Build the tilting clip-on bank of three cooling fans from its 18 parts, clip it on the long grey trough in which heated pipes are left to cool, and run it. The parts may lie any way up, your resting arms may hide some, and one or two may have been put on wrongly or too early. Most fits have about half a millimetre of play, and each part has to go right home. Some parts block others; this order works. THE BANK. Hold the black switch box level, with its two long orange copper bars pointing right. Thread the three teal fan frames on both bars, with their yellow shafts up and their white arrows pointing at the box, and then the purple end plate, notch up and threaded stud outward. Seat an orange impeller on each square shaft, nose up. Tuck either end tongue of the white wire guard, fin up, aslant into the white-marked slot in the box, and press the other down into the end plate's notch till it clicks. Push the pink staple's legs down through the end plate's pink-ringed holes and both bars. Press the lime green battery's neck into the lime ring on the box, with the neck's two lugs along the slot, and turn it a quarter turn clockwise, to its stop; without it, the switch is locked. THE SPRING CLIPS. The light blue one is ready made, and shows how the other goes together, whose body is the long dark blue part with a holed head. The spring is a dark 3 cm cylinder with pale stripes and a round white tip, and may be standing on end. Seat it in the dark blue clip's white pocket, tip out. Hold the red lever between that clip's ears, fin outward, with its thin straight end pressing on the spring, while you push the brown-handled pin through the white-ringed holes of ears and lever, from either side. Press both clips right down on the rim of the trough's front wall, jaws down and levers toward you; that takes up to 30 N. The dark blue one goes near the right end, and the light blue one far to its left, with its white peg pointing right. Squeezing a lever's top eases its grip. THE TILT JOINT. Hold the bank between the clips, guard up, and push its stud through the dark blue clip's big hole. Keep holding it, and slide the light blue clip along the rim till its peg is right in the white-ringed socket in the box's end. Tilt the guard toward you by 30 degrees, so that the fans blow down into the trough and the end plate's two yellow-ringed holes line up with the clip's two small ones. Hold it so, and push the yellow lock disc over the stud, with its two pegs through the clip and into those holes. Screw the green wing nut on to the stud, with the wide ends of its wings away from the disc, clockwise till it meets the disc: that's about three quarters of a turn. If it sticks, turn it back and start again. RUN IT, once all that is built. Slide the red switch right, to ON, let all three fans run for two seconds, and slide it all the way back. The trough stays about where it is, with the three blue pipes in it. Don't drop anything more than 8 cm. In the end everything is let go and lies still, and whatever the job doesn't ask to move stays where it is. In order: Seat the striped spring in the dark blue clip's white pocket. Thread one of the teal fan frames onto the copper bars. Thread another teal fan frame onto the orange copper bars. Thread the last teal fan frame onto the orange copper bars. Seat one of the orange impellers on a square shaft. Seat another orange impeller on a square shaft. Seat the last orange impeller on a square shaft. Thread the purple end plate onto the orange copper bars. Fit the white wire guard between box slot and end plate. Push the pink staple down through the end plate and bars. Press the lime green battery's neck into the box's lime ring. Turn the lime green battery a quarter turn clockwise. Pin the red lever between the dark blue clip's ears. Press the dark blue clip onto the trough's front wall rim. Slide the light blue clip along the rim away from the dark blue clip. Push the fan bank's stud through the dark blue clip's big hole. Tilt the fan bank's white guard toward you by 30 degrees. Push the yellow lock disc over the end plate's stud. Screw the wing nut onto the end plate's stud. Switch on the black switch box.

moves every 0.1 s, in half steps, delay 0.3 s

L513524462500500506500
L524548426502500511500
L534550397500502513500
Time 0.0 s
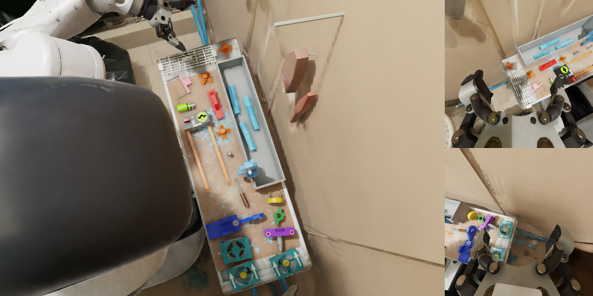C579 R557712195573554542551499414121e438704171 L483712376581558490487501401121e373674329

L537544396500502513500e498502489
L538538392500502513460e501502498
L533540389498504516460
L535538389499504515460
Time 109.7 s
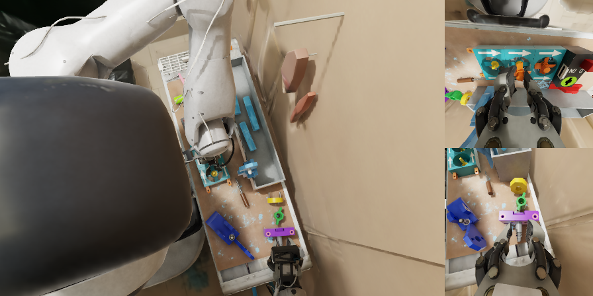C579 R545752230496557582600498506029e516649148 L490751294493600497464500593013e493627346

L499510497
L501508498
L498508499
L500510500e508500484
L500512500e508500484
L501510503
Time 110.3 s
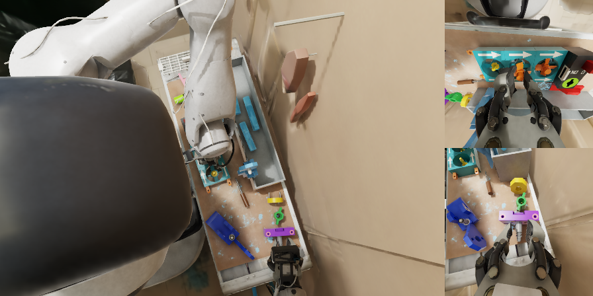C579 R545752230496557582600498506029e516649148 L490752294492600497465500594013e494627345

L502506501
hold
hold
hold
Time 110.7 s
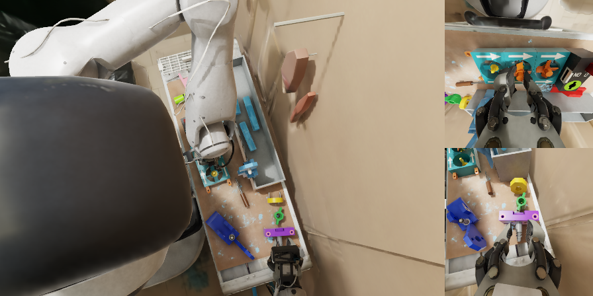C579 R545752230496557582600498506029e516649148 L490754294492600497465500594013e495628343

L500506500
L500510500
L500510500
L500510500
L500510500
L500506500
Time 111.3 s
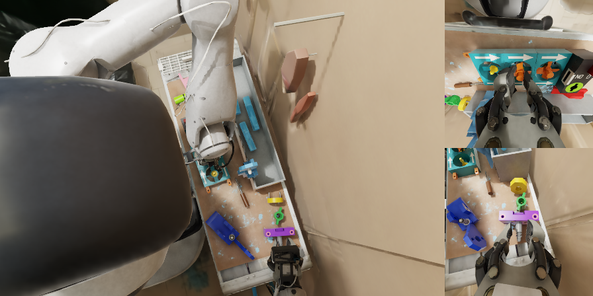C579 R545752230496557582600498506029e516649148 L490755293492600497465500594013e495629343

hold
hold
hold
L502500501500502500514
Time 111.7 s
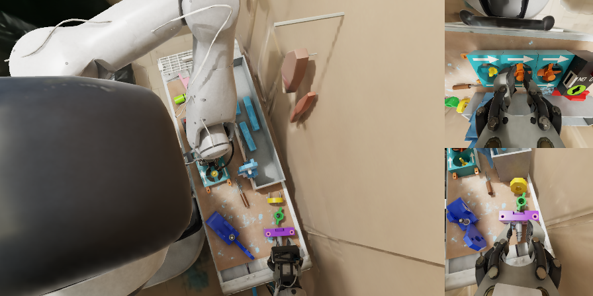C579 R545752230496557582600498506029e516649148 L490757293492600497465500594013e495630343

L500500500500502500509
L499500502500500500507
hold
hold
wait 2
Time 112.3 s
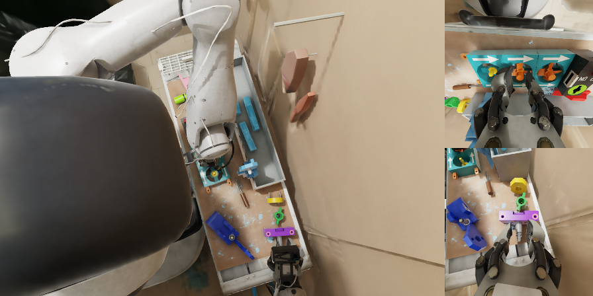C579 R545752230496557582600498506029e516649148 L490757294492600497465500594022e495629343

hold
L500468500
L500438500
L510422527501488498500
L514420556501476498500
L519436585501464496500
L520454600501456496500
L517470608501454498505
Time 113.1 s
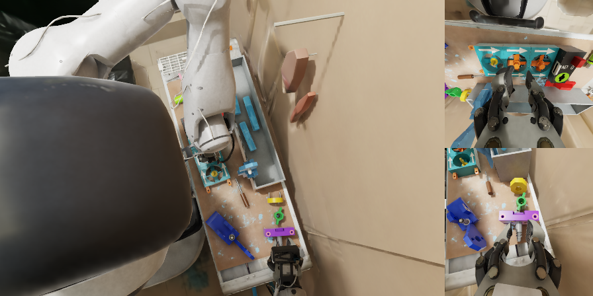C579 R545752230496557582600498506029e516649148 L491743299492600497458500591022e488619350

L518478610501452498505
L522486614501452498500
L523492616501452498500
L521496615501452498500
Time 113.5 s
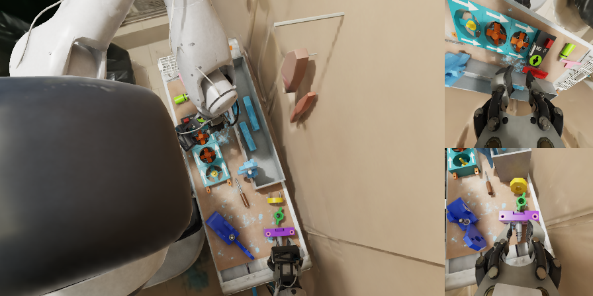C579 R545752230496557582600498506029e516649148 L494736320495600495431500573025e472611364

L521500615501450498500
L521504615501450498500
L521508615501452498500
L519514615500452500500
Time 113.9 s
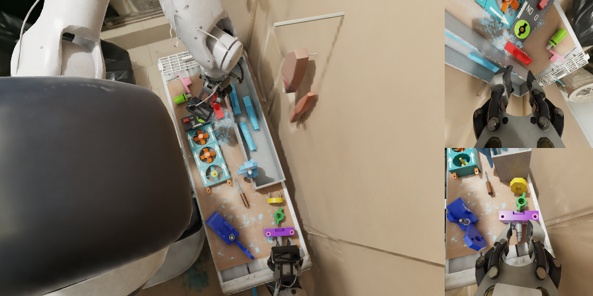C579 R545752230496557582600498506029e516649148 L498735343498600493411501545026e457611373

L519518615500452500500
L515530613500454500500
L514538611499454502500
L512544591499462502500
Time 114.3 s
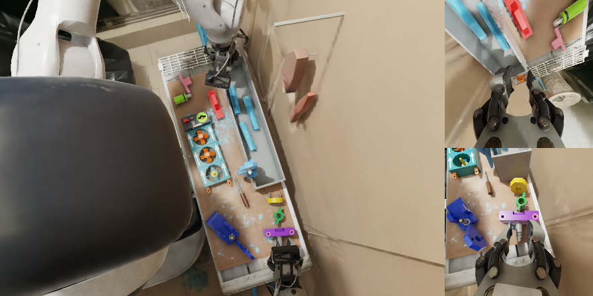C579 R545752230496557582600498506029e516649148 L503737365501600492401502512026e451615377

L510550574500472500500
L504550544500482500500
L501546526499490502500
L501526509
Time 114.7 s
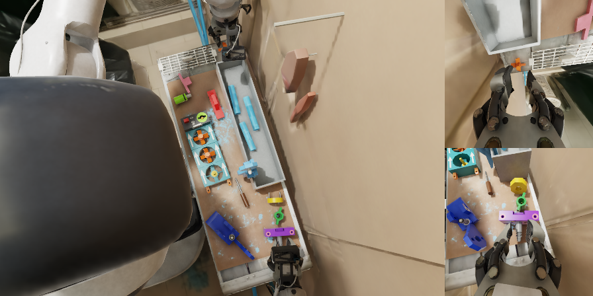C579 R545752230496557582600498506029e516649148 L505744382503600491401501487026e453621377

L500510506
hold
hold
hold
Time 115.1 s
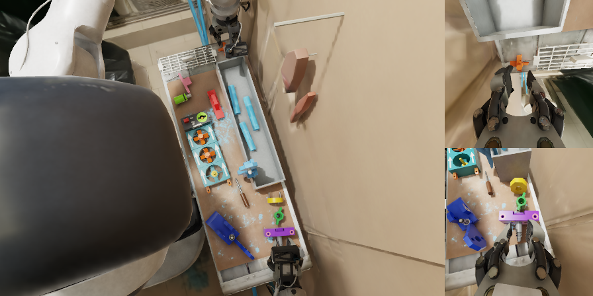C579 R545752230496557582600498506029e516649148 L505751387502600491402501480026e457626377

hold
hold
hold
hold
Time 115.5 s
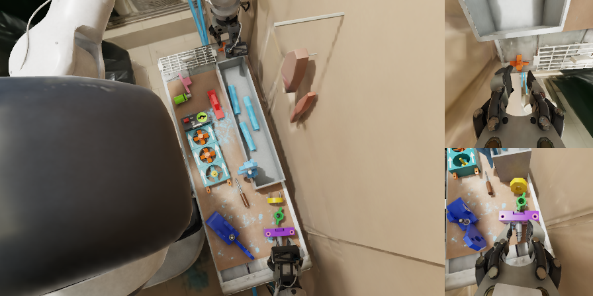C579 R545752230496557582600498506029e516649148 L505752387503600491402501480026e458627377

L501514498
L501524496500502500500
L498526495
L497520497500502500500
L496516499
L498514499
L500512500
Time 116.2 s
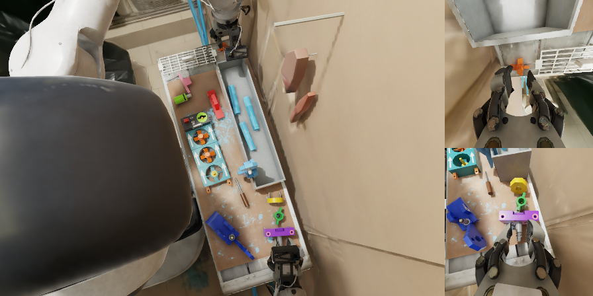C579 R545752230496557582600498506029e516649148 L506755387503600491402501481026e460629376

L500512500
L500510500
L498510499
L500510500
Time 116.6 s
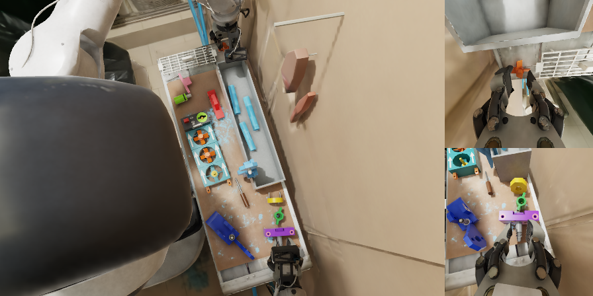C579 R545752230496557582600498506029e516649148 L505758387503600491402501482026e461630376

L498506499500500500474
L500502500500500500473
L500500500500500500485
L498500499500500500487
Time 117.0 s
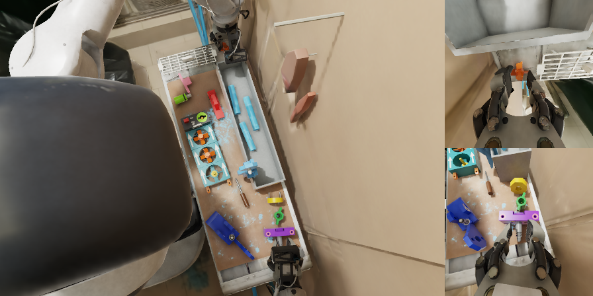C579 R545752230496557582600498506029e516649148 L505760387503600491402501482020e462632376

L498500499500500500487
L500500500500500500487
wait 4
L498480499
L498460499
L503420497
L505392493
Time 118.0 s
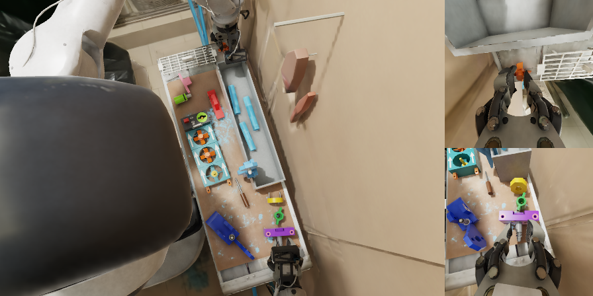C579 R545752230496557582600498506029e516649148 L505759386503600491402501482013e460630376

L507392462
L502408433501496498490
L497434401498496499490
L498454391499496497490
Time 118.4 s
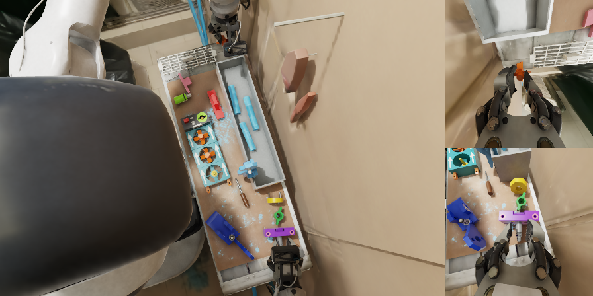C579 R545752230496557582600498506029e516649148 L505741384502600492402501481013e452621378

L491470382499496497490
L489478382498496499490
L487484379497496501490
L489486382500498500490e526494492
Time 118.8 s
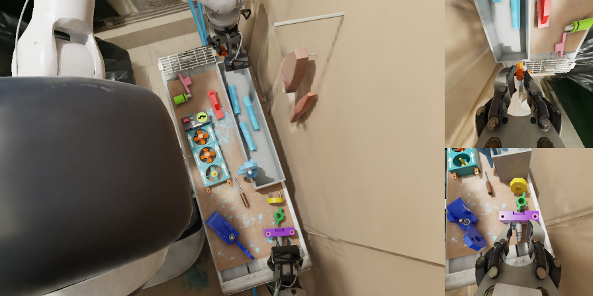C579 R545752230496557582600498506029e516649148 L504731363504600492403502477013e446614378

L487490381500498500490e535502491
L484494376497496501490
L484498378
L484500378499500502490
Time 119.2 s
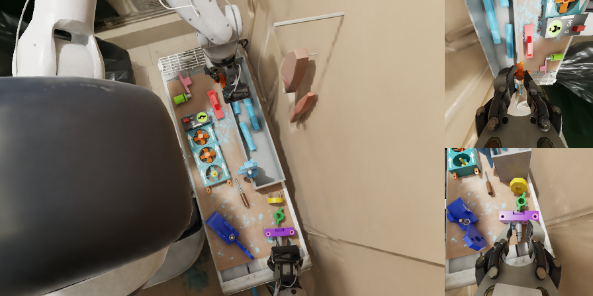C579 R545752230496557582600498506029e516649148 L502728342505600492404502473013e450611375

L484504378499498502490e576522470
L484506378499498502490e578534466
L482510375497498503490
L484514378497498503490
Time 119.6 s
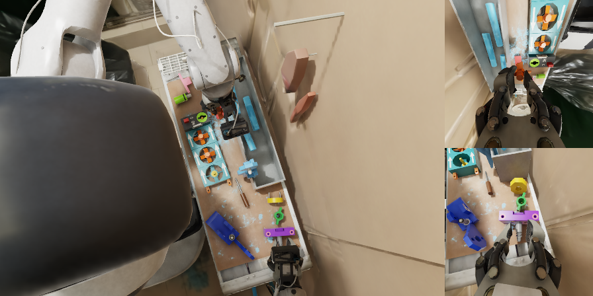C579 R545752230496557582600498506029e516649148 L500728315505600493405503468013e466612368

L484526382
L487536387500498500490
L488558419e560580445
L491576448e539590463
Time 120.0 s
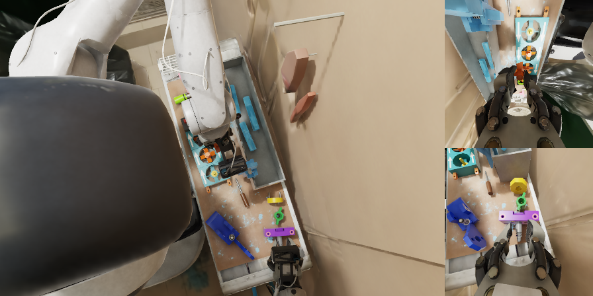C579 R545752230496557582600498506029e516649148 L498731291505600492407502464013e482620358

L492572476
L494558492
L497546501
L497540501
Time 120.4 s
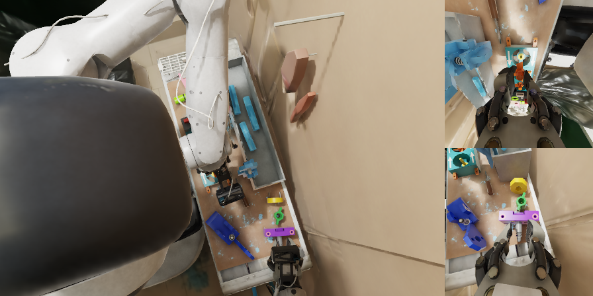C579 R545752230496557582600498506029e516649148 L496743279505600492407502464013e492632348

L500524500
L499510502
hold
hold
